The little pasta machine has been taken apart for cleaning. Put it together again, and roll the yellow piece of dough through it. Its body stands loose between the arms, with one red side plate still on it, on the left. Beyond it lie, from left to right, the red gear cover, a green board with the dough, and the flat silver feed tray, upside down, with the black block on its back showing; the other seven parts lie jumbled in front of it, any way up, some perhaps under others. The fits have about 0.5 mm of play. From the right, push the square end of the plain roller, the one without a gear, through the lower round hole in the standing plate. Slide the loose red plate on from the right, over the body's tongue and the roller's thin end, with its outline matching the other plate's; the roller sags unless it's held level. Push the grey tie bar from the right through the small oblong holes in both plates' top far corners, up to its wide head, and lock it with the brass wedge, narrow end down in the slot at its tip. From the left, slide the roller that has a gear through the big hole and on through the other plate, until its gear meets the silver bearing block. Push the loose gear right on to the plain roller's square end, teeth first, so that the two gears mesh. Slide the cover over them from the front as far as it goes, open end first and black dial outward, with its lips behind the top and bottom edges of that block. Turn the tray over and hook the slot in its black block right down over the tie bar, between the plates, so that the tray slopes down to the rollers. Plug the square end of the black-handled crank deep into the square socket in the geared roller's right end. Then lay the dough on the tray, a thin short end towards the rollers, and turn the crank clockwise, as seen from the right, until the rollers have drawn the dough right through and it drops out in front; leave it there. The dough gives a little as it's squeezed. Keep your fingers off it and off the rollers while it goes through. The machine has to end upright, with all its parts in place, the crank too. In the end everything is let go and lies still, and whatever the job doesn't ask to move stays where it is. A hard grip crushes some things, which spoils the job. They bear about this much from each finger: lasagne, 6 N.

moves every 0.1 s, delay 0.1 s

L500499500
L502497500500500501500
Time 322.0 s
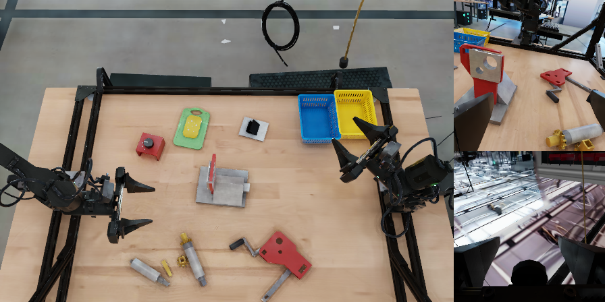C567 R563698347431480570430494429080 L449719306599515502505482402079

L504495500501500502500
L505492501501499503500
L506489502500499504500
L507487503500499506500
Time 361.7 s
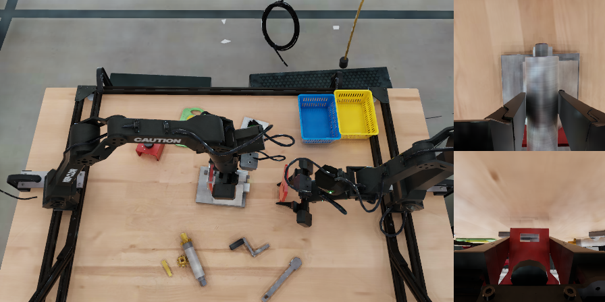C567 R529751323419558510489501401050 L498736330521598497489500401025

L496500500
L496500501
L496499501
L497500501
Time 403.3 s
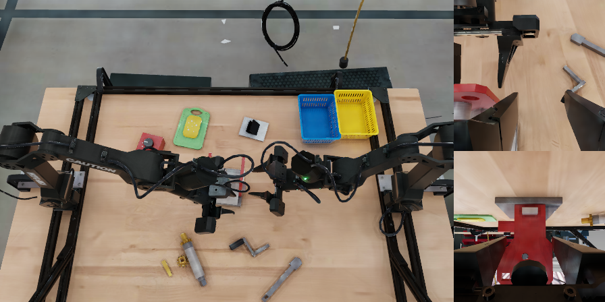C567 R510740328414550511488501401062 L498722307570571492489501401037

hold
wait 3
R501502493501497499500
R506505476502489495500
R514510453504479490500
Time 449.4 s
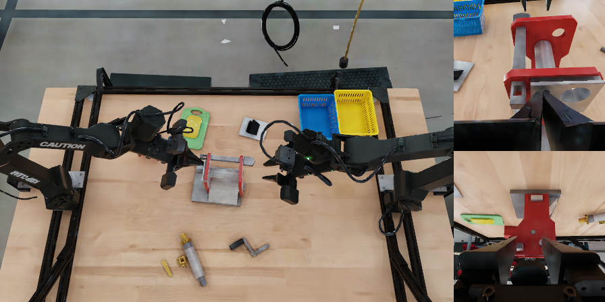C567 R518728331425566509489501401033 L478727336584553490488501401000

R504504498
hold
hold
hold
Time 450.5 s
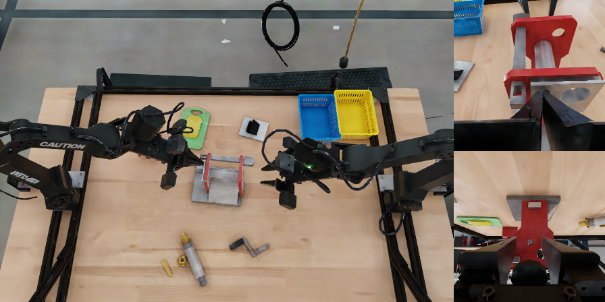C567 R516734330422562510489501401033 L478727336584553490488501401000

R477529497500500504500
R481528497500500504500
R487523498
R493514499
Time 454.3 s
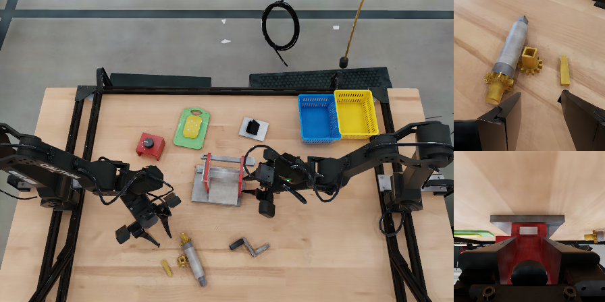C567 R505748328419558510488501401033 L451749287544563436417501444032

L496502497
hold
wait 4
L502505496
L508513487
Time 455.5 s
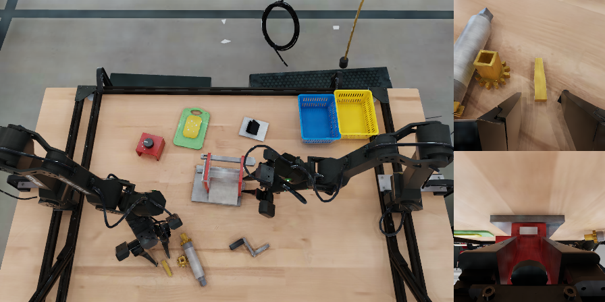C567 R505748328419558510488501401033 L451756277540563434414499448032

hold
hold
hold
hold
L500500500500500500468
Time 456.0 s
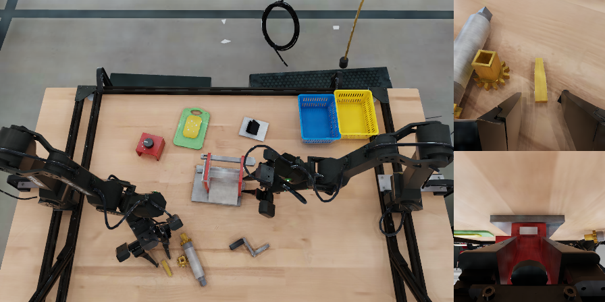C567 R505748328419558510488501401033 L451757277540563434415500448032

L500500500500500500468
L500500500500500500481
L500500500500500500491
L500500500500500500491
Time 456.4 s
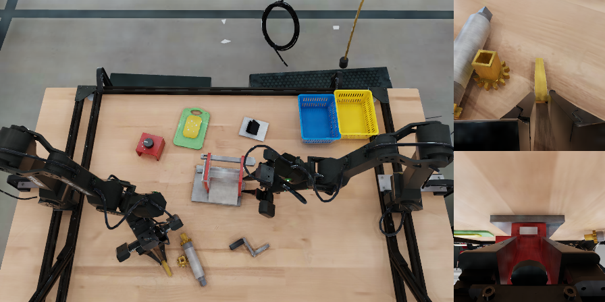C567 R505748328419558510488501401033 L451757277540563434415499448010

L500500500500500500491
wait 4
L497486502
L494472504
L486467509
L480468512
L476471514
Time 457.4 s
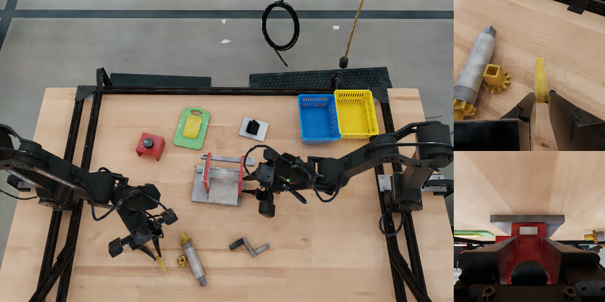C567 R505748328419558510488501401033 L448746280540563434415499448010

L475473514
L476474514
L476474513
L477474513
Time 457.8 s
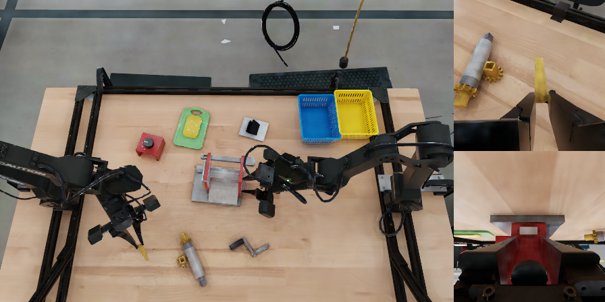C567 R505748328419558510488501401033 L438735285540563434415499448010

L476475513
L486485508
L496494502
hold
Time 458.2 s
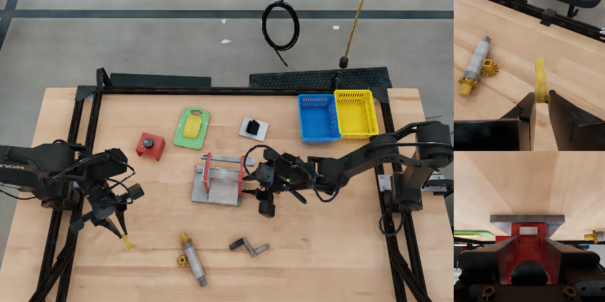C567 R505748328419558510488501401033 L431728289540563433414499448010

hold
hold
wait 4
L501500501502500500491
L505499504505499500491
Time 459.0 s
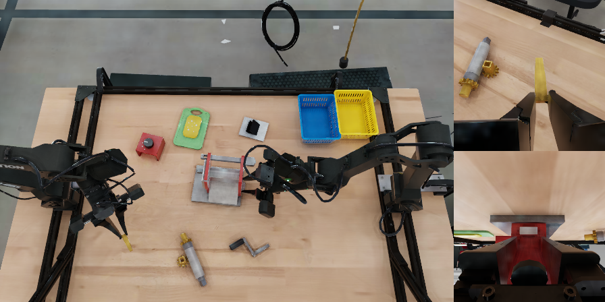C567 R505748328419558510488501401033 L431727289540563434414500448010

L510498509509499499491
L516497514513499500491
L520496518517499501491
L524496523520500501491
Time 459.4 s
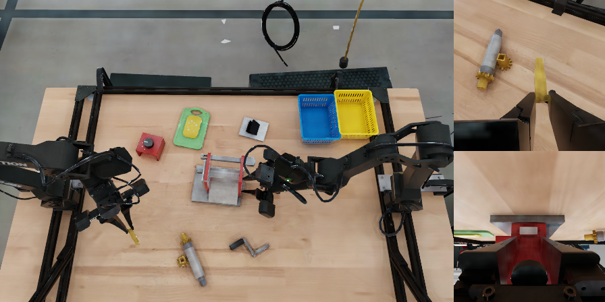C567 R505748328419558510488501401033 L436726293540572443415507448010

L527495527523501502491
L529494531526502503491
L530494534529503504491
L531494536531505505491
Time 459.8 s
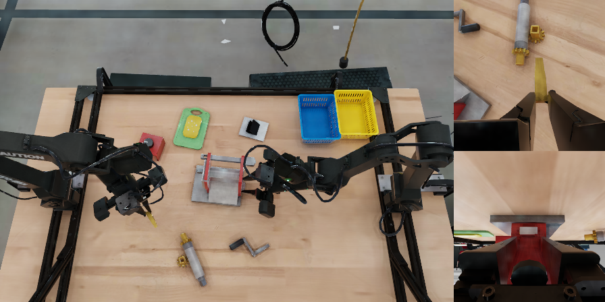C567 R505748328419558510488501401033 L447724304536588469413520455010

L532492537531507507491
L532491538531507508491
L531491538531508509491
L530490536530509510491
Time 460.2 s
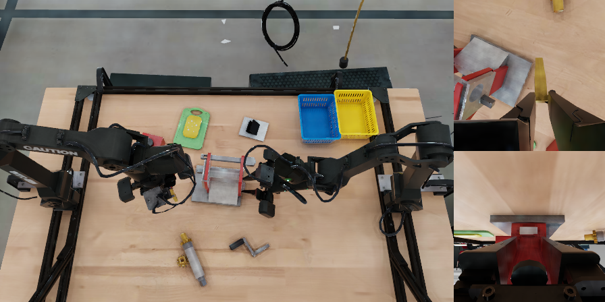C567 R505748328419558510488501401033 L459721319525597505407526474010

L529489534529510511491
L528490531528510511491
L526490527525509511491
L523490523522508511491
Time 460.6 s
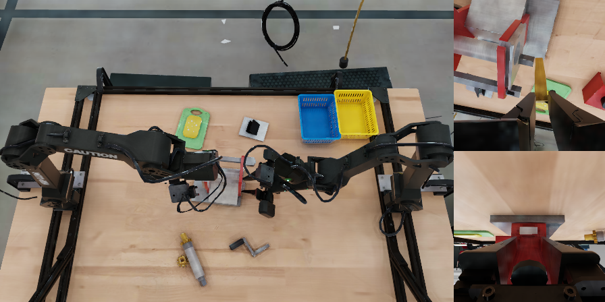C567 R505748328419558510488501401033 L471717332514591539401517497010

L519491518519507510491
L516493514516506508491
L511495510512505506491
L506497506507503504491
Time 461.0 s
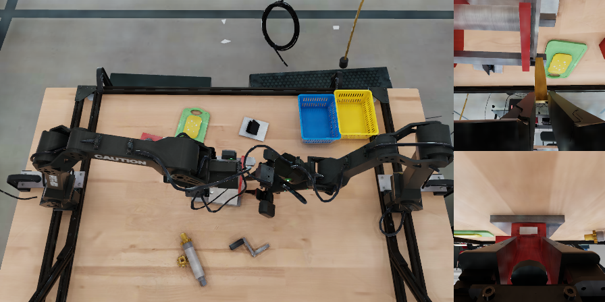C567 R505748328419558510488501401033 L478714339508580559400503509010

L503498502503501501491
hold
hold
hold
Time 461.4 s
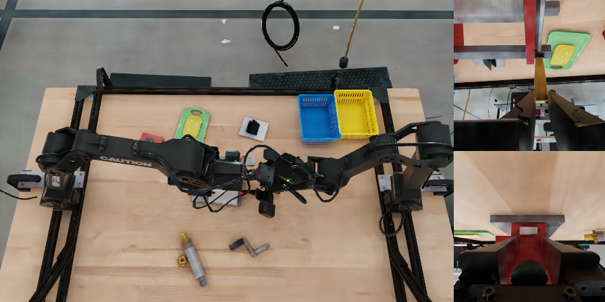C567 R505748328419558510488501401033 L480714340508578562401501511010

hold
L500501501
L499502503
L499504502
L500504501
L500504500
L500504500
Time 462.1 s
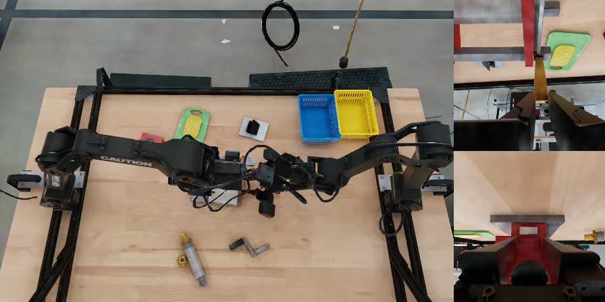C567 R505748328419558510488501401033 L479715341507578563401501511010

L500504500
L500503500
L500503500
L500505500
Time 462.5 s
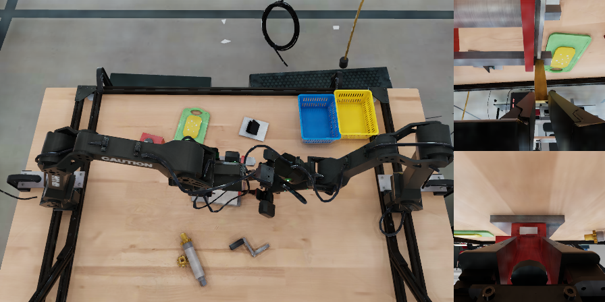C567 R505748328419558510488501401033 L479717341507578563401501511010

L500505500
L500503500
L500503500
L500504500
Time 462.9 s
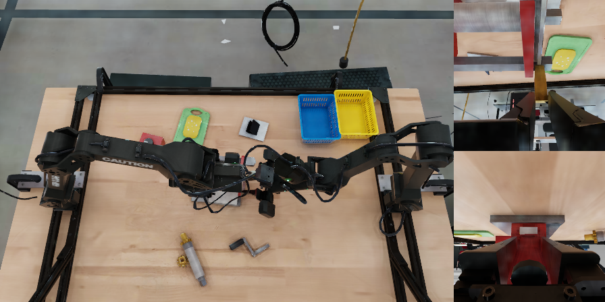C567 R505748328419558510488501401033 L479718341508578563401501511010

L500505500
L500505500
L500504500
L500503500
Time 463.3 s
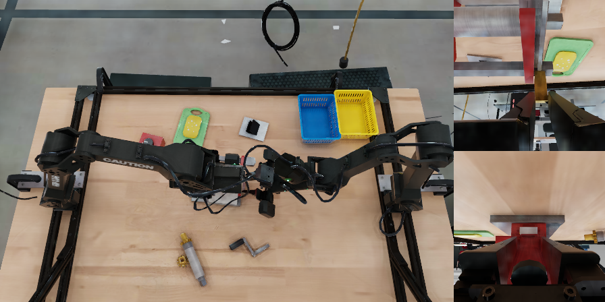C567 R505748328419558510488501401033 L479720341508578563401501511010

L500503500
L500502500
L500500500
hold
hold
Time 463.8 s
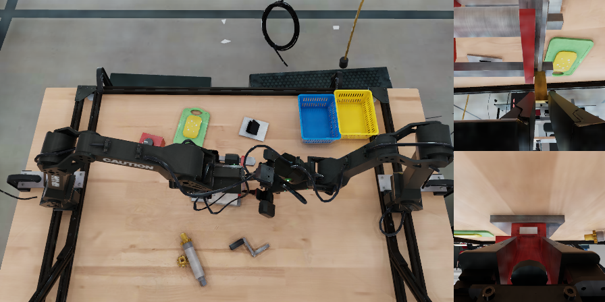C567 R505748328419558510488501401033 L479720341508577563401501511010

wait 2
L500500500500500500529
L500500500500500500529
L500500500500500500522
hold
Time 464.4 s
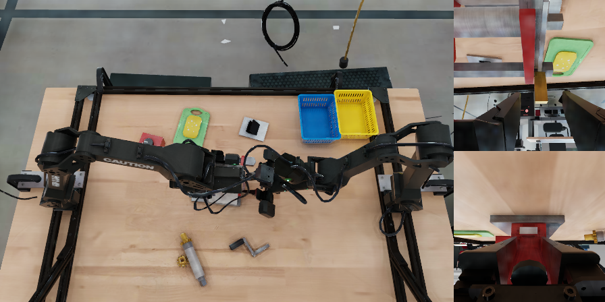C567 R505748328419558510488501401033 L479720341508578563401501511035

hold
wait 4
L500489498
L499477495
L498470494
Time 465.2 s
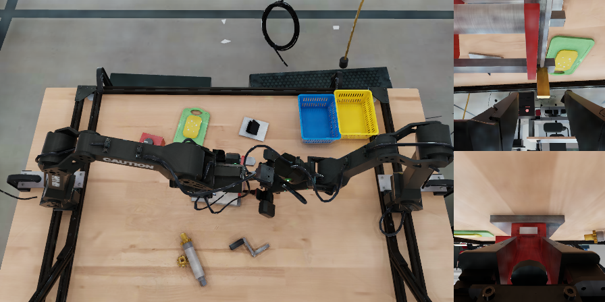C567 R505748328419558510488501401033 L480717340508578563401501511037

L498471494
L499484496
L499495499
hold
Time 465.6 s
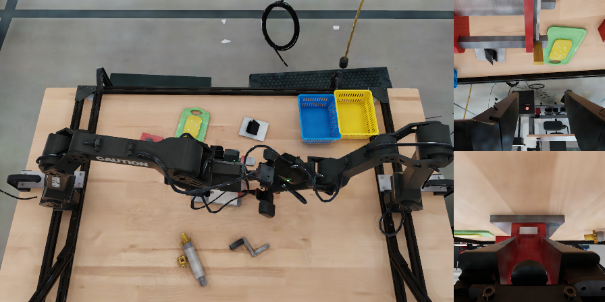C567 R505748328419558510488501401033 L479708338508578563401501511037

hold
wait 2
L499503496497499498500
L498513484489496496500
L495522470480491493500
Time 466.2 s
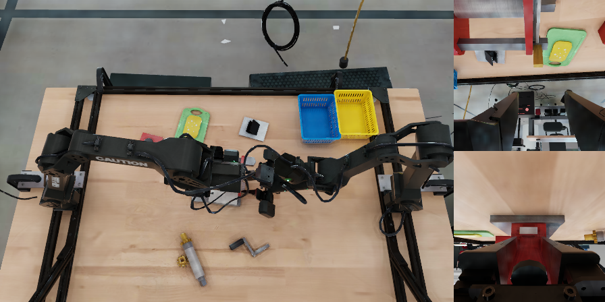C567 R505748328419558510488501401033 L479709337508579560401503510037

L493527460473488492500
L492525457472488492500
L492519461475489495500
L494512474484493497500
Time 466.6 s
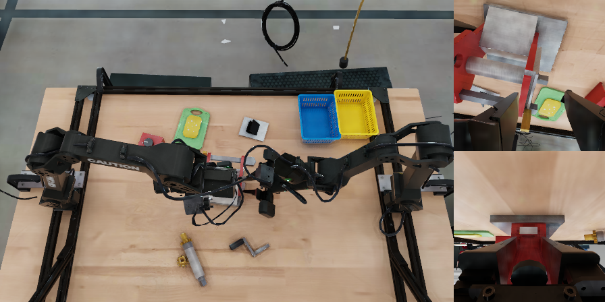C567 R505748328419558510488501401033 L476719322510594532401513491037

L497505489493497499500
L499501498
hold
hold
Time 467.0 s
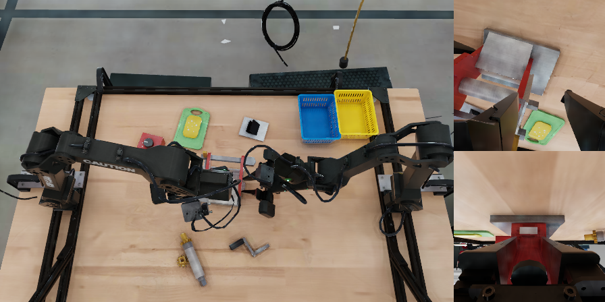C567 R505748328419558510488501401033 L475721317510597523402514485037

hold
L499504496498499500500
L497515488493497500500
L495527478487494499500
L491536470481491499500
L486540465478490500500
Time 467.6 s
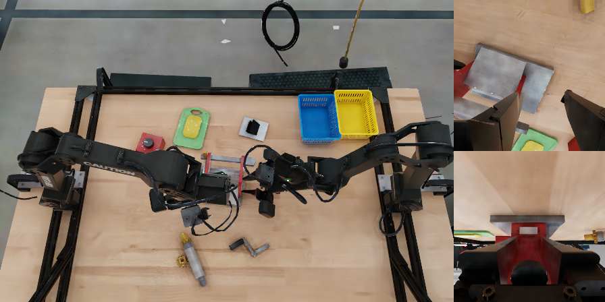C567 R505748328419558510488501401033 L473728312510599512403513477037

L483539464478490501500
L481534467480491502500
L483525474483493502500
L489515485489496501500
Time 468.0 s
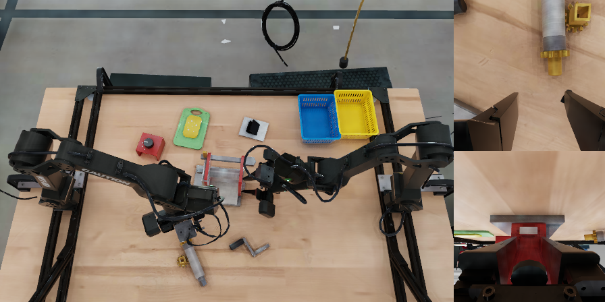C567 R505748328419558510488501401033 L466743298509598485408503461037

L496505494496498500500
hold
hold
hold
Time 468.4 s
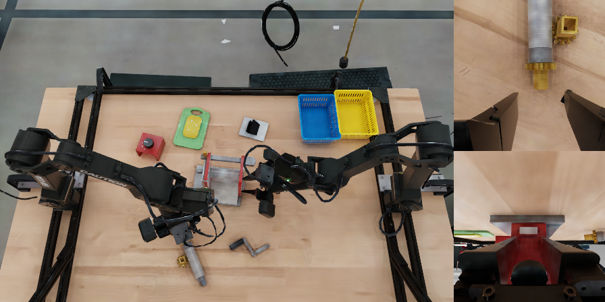C567 R505748328419558510488501401033 L464746296509597479409500459037

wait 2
L501510498
L501530494500501499500
L500535493
L500520496
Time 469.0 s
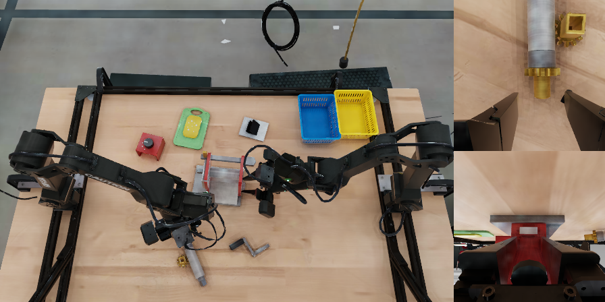C567 R505748328419558510488501401033 L464752294510597479409501459037

L501504499
hold
hold
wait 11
L500500500501500500463
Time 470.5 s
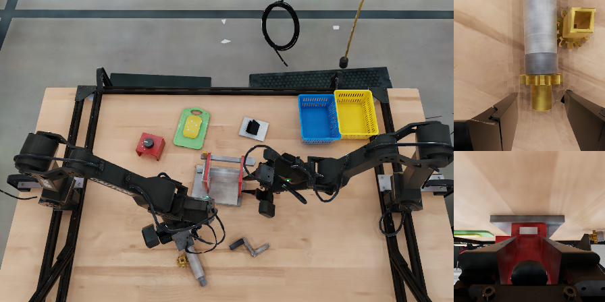C567 R505748328419558510488501401033 L464755294510597479409501459037

L500500500501500500463
L500500500500500500476
L500500500500500500485
L499501500500500500485
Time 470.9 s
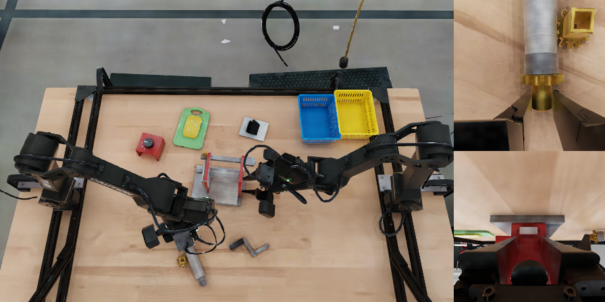C567 R505748328419558510488501401033 L464755294510597480409501459016

L500501500500500500485
L500500501
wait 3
L496485501
L491471503
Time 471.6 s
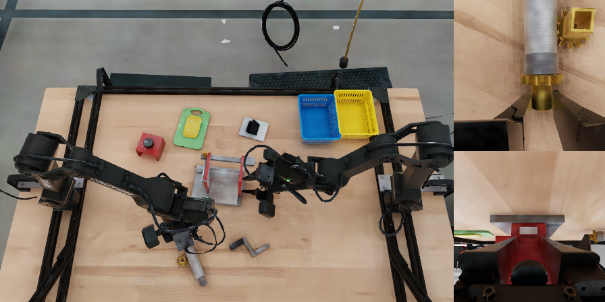C567 R505748328419558510488501401032 L464755294510597480409501459016

L481462506
L472463509
L466464510
L464465510
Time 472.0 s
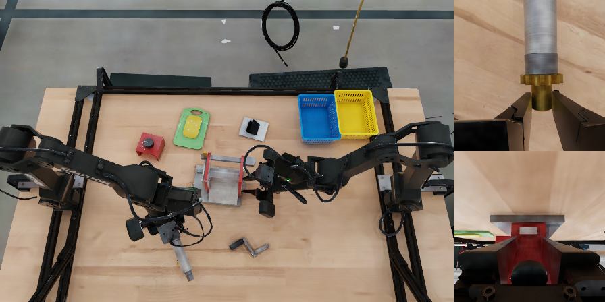C567 R505748328419558510488501401032 L455741296510597480409501459016

L464465510
L465465511
L479479506
L493492502
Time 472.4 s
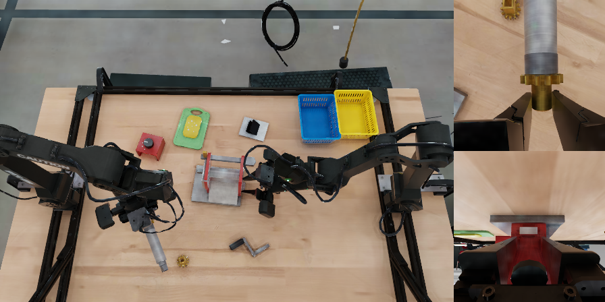C567 R505748328419558510489501401032 L442727300510597480409501459016

hold
hold
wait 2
L502500504499496499490
L507501514497484496490
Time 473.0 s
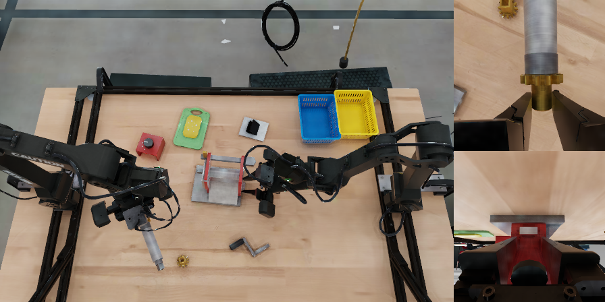C567 R505748328419558510489501401032 L441726301511597480409501459016

L511503529494470493490
L513504541491460491490
L511503549489455489490
L507503551489454487490
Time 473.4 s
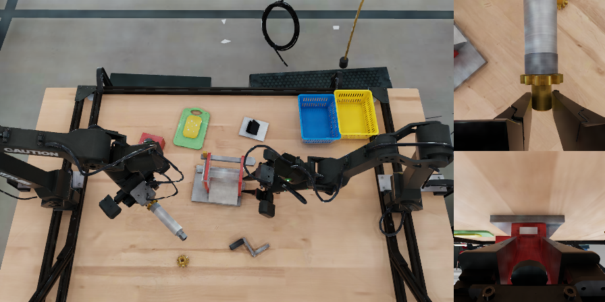C567 R505748328419558510489501401032 L445728313529594480435504424016

L503502548490458487490
L500501539492467489490
L499500525495479493490
L500500510498491497490
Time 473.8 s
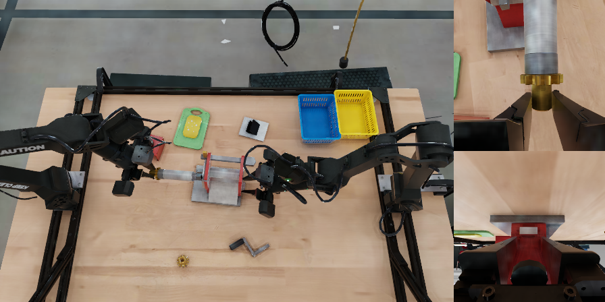C567 R505748328419558510489501401032 L446729330552585492484500401016

hold
hold
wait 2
L498502501500500505490
L493506501501500517490
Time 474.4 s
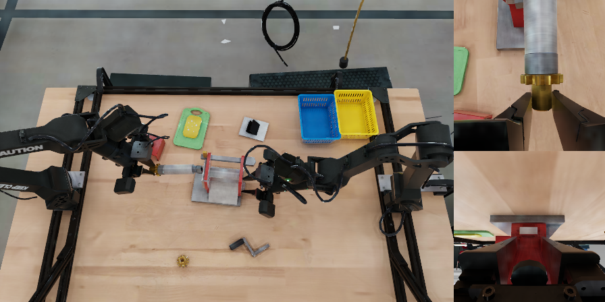C567 R505748328419558510489501401032 L446729332553585493488499401016

L489507501503500525490
L489506501504501522490
L494503500502501511490
hold
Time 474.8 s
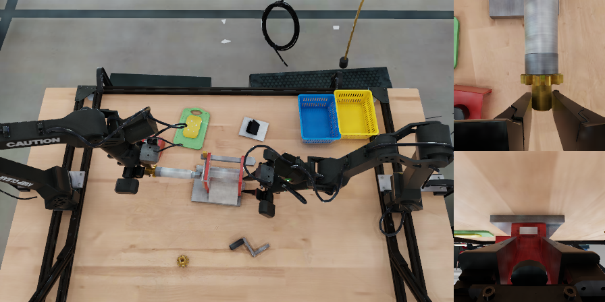C567 R505748328419558510489501401032 L442731332528596496487499401016

hold
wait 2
L501500501500499501490
L502500501500498502490
L503499500
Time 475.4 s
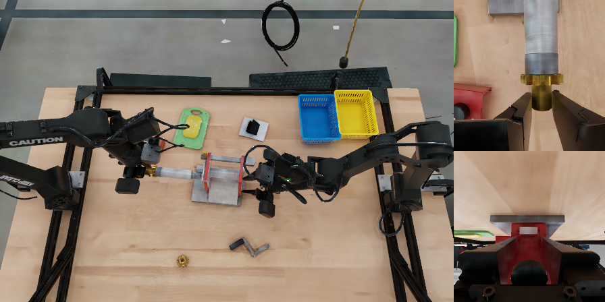C567 R505748328419558510489501401032 L442731332526596496488499401016

L504500499
L504500499
L504500499
L504500500
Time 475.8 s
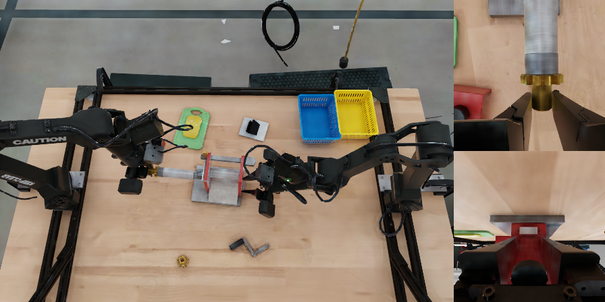C567 R505748328419558510489501401032 L443731332525597496488499401016

L504500500
L504500500
L504499500
L504499499
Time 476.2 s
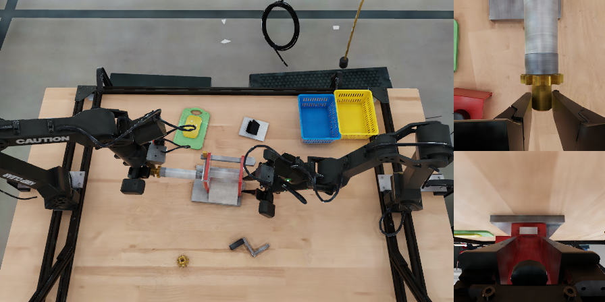C567 R505748328419558510489501401032 L445731332525597496488499401016

L503500499
L504500499
L504500500
L505500500
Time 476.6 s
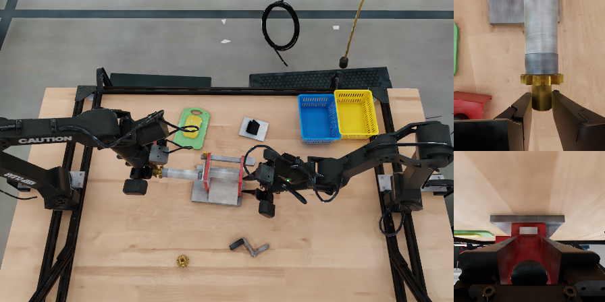C567 R505748328419558510489501401032 L447731332525597496488499401016

L504500499
L504500500
L504500500
L504500500
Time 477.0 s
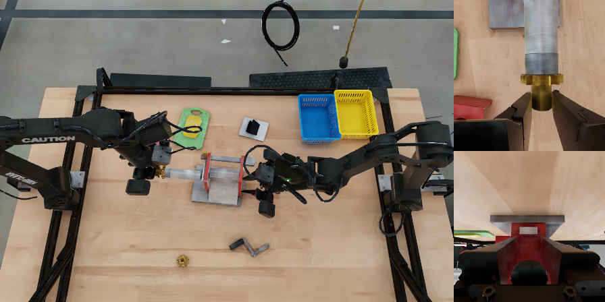C567 R505748328419558510489501401032 L448731331525597496488499401016

L504500499
L504500500
L504500500
L503500500
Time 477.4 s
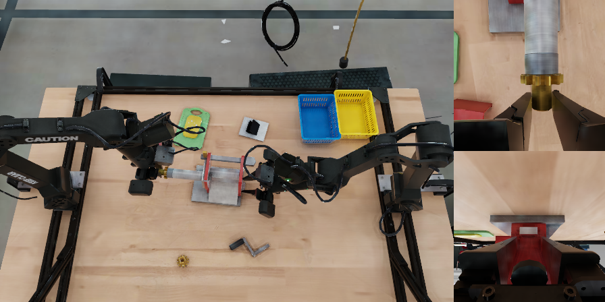C567 R505748328419558510489501401032 L450731331525597496488499401016

L503500500
L503500499
L504500499
L505500499
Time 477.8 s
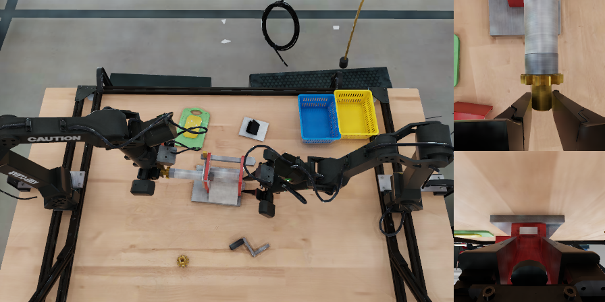C567 R505748328419558510489501401032 L451731331525597496488499401016

L505500500
L504500500
L503500499
L504500499
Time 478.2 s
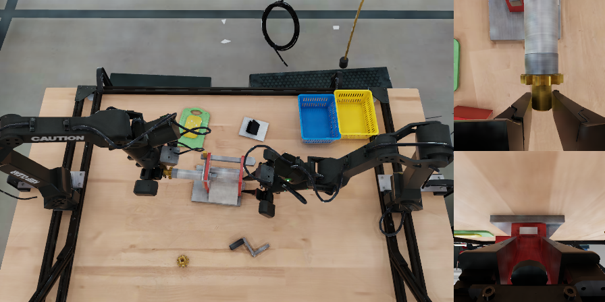C567 R505748328419558510489501401032 L453731331525597496488499401016

L504500500
L505500500
L504500500
L504500499
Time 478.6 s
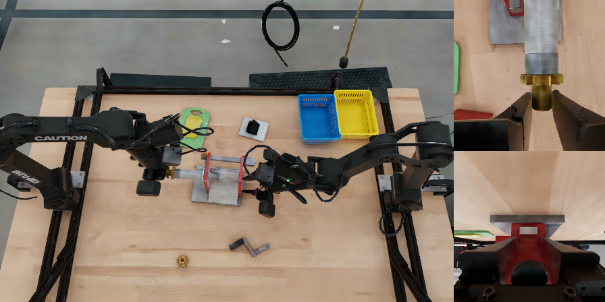C567 R505748328419558510489501401032 L454731331525597496488499401016

L503500499
L504499499
L505500500
L504500500
